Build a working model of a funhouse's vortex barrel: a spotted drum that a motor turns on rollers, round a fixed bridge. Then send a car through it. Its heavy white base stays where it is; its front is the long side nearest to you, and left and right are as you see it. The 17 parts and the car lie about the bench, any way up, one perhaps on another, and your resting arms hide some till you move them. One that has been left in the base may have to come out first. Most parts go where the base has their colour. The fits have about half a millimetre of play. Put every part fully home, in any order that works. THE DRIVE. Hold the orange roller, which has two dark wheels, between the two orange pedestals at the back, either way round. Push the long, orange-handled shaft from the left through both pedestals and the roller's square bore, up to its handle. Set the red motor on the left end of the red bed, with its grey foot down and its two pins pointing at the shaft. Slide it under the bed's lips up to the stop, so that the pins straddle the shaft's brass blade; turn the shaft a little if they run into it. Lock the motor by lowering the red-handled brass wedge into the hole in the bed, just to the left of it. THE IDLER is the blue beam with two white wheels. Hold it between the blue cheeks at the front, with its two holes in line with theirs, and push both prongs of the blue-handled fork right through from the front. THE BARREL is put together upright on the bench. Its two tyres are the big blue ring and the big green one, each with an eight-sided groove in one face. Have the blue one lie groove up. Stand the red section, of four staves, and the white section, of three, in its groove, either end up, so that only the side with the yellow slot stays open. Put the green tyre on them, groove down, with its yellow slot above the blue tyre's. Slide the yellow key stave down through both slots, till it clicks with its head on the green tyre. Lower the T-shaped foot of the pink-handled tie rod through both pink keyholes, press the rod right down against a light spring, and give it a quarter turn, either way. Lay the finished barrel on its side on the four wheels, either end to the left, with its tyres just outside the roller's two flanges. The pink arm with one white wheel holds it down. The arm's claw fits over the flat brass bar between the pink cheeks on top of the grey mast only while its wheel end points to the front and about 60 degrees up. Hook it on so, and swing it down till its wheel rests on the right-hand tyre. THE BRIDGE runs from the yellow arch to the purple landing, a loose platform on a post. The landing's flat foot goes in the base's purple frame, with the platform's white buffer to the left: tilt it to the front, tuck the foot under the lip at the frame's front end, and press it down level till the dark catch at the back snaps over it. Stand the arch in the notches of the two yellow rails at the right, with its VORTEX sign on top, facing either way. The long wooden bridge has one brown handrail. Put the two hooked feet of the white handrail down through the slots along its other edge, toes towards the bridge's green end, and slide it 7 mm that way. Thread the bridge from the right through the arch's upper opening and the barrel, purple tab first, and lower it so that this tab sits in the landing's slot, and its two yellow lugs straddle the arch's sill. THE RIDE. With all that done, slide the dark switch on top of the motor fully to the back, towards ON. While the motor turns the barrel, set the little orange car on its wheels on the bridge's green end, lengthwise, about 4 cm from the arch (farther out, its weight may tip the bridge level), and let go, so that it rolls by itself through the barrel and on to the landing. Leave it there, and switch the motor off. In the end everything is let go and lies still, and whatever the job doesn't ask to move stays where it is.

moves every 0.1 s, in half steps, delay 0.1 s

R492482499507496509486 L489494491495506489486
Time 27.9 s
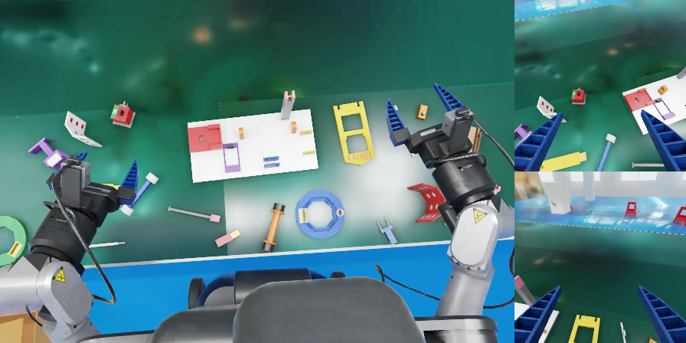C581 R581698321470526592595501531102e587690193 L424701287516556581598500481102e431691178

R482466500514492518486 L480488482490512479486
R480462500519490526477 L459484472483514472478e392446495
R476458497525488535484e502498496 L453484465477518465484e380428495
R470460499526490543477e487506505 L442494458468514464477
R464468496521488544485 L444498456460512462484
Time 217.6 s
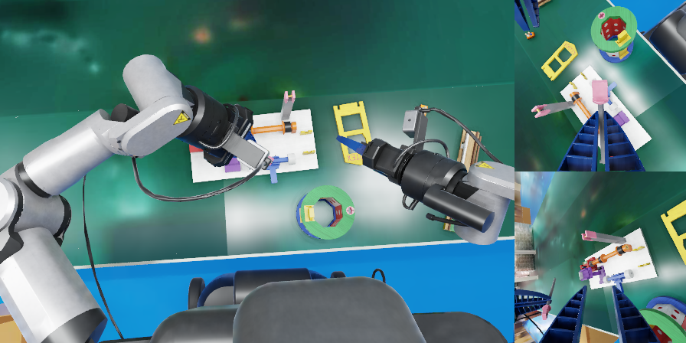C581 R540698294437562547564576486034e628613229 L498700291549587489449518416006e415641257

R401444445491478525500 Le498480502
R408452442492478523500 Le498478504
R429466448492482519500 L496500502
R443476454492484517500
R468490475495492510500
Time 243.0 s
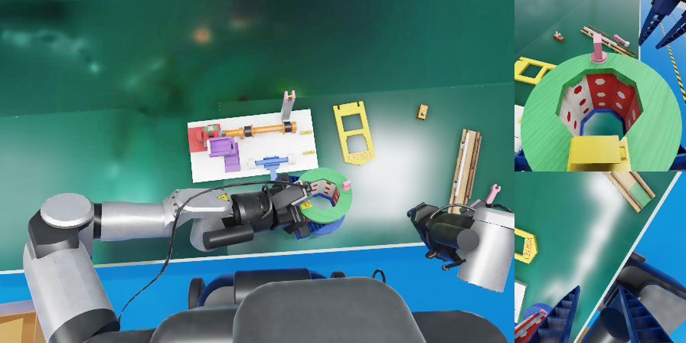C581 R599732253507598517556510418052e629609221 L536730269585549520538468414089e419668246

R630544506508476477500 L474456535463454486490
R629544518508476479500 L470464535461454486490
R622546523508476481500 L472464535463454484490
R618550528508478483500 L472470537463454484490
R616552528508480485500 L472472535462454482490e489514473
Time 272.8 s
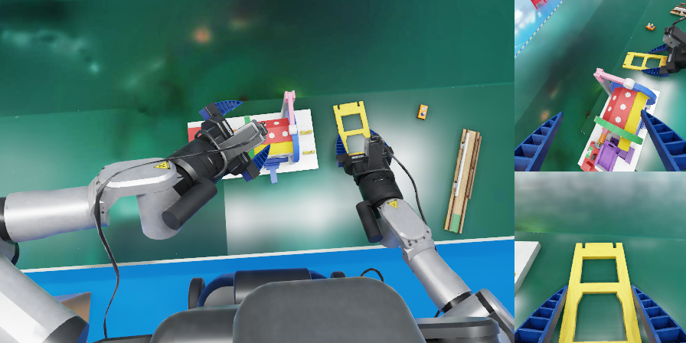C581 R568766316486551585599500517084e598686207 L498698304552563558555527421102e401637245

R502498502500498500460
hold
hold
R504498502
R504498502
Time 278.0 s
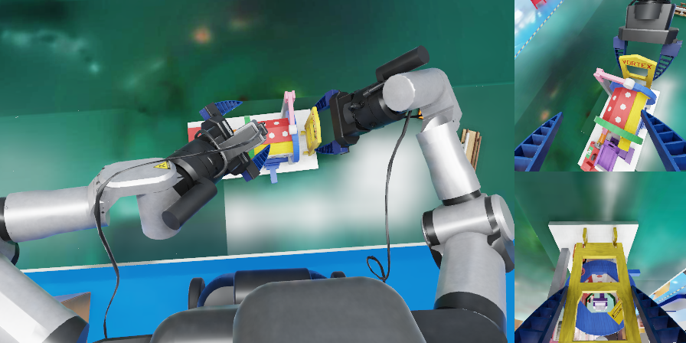C581 R535735310450586494511500401084e591671252 L498698304552563558555527421102e401637245

R500512496
R500512496
R500514496
R500514496
R500514496
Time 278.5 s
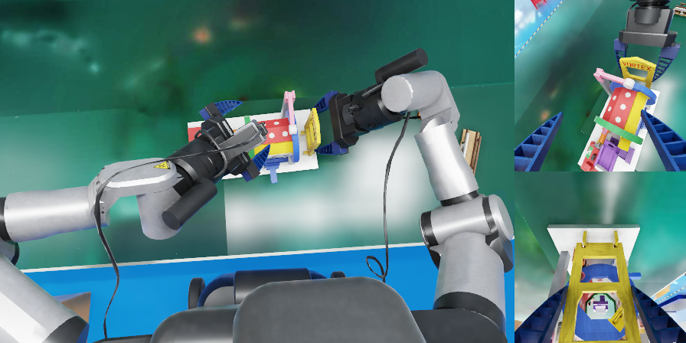C581 R535737310450586494511500401084e591671252 L498698304552563558555527421102e401637245

R500514496
R500516496
R500500500
R500500500500500500490
hold
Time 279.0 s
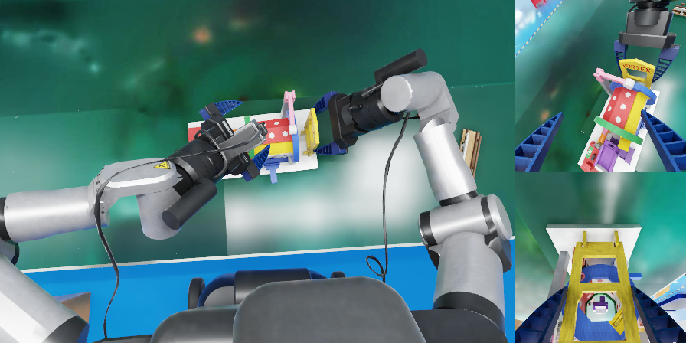C581 R534738310449586494512500401084e590672252 L498698304552563558555527421102e401637245

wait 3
R500504498
R500504498
hold
hold
R500508498
R500508498
R502506500
R502504498
R502504498
R502502498
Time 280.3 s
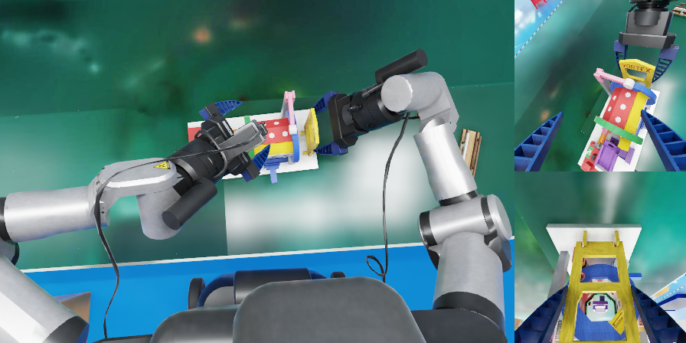C581 R534738310448585494512500401084e590672252 L498698304552563558555527421102e401637245

hold
R502504498
R502506498
R502506500
R500500500
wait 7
R502504500
R502508498500500502490
R502512498
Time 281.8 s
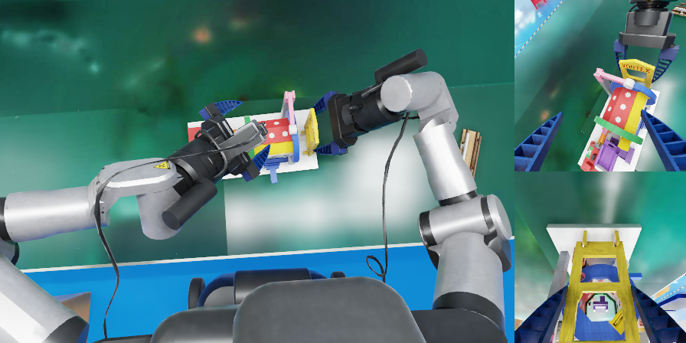C581 R534738310448585494512500401084e590672252 L498698304552563558555527421102e401637245

R502516498
R500500500
R500500500500500500490
hold
hold
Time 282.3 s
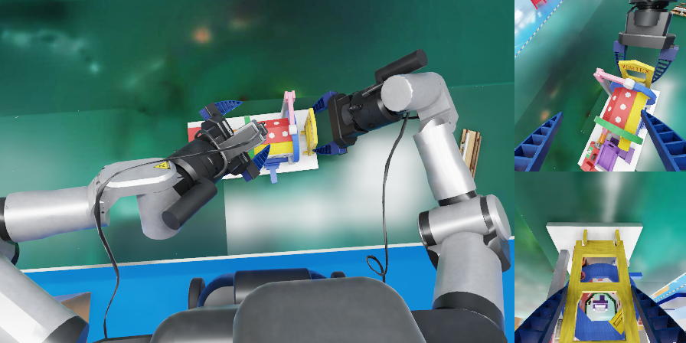C581 R534738310448585494512500401084e590672252 L498698304552563558555527421102e401637245

hold
R502500500
R502498498
R504498498500500502490
R506496497500500504490
R507498495499502506490
R507498495499502506490
R508498499
R506500501
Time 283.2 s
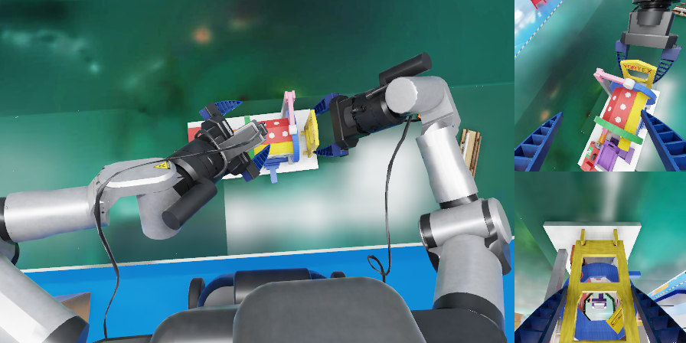C581 R534738309445583494512500401084e591673251 L498698304552563558555527421102e401637245

R506500501
R506498501
R506498501
R506498501
R506498501
R506498501
R504500502
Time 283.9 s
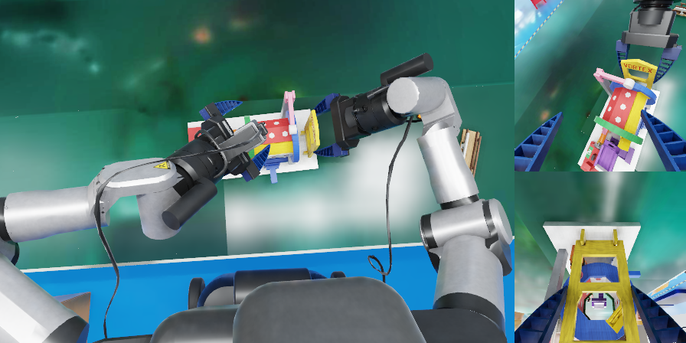C581 R534738309445583494512500401084e591673251 L498698304552563558555527421102e401637245

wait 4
R502502502
hold
R500504502
R500506502
R498510500
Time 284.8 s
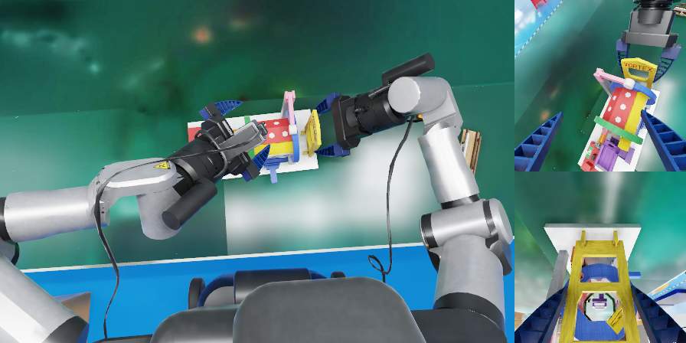C581 R535738309444583494511500401084e591672251 L498698304552563558555527421102e401637245

R496512500
R496512500
R494512499
R494510499
R494508499
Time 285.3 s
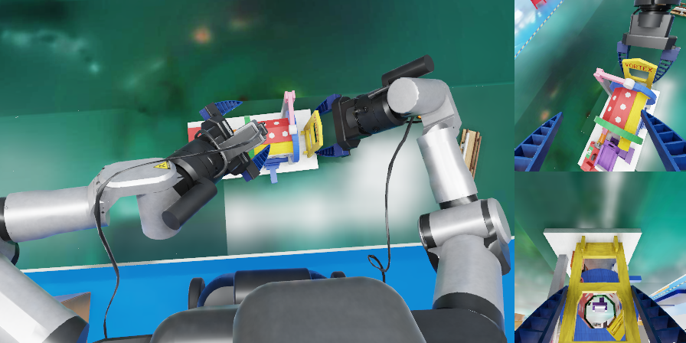C581 R536741309445583494511500401084e590673251 L498698304552563558555527421102e401637245

R494506499
R494504499
R494502499
R500500500
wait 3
R496500500500500500508
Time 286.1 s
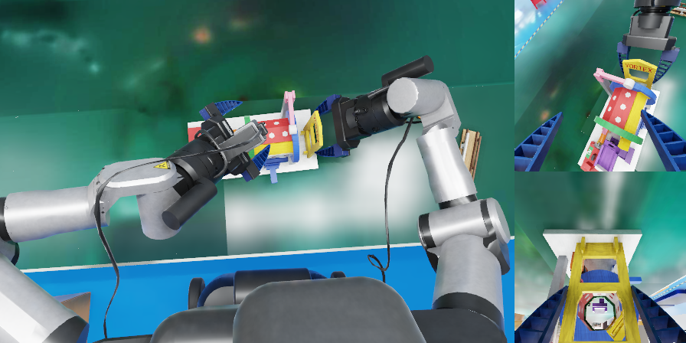C581 R536741309445583494511500401084e590673251 L498698304552563558555527421102e401637245

R496502500
R494502499
R492502499
R494502499
R494502499
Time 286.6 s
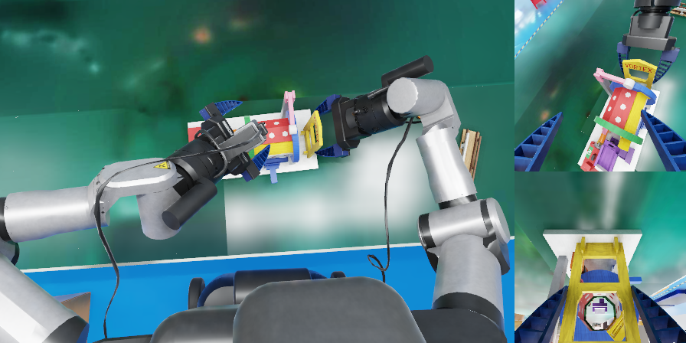C581 R536741309445583494511500401084e590673251 L498698304552563558555527421102e401637245

R494502499
R494500499
R494500499
R494502499
R494502499
R494500499
R494500499500500500518
R494500499500500500518
R492500499500500502511
R492500499
R498492498
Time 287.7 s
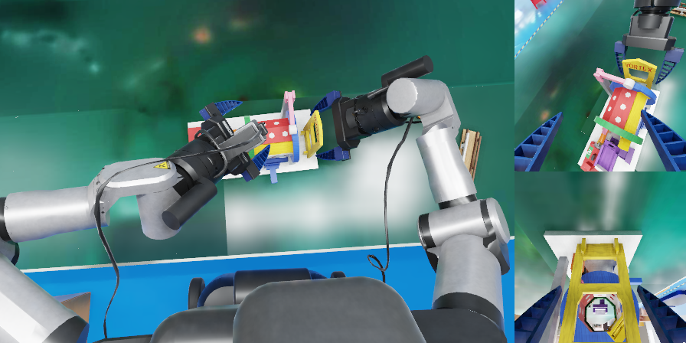C581 R536742310445583494511500401101e591673251 L498698304552563558555527421102e401637245

R502486498
R516472502
R528462505
R528460505
R524462504
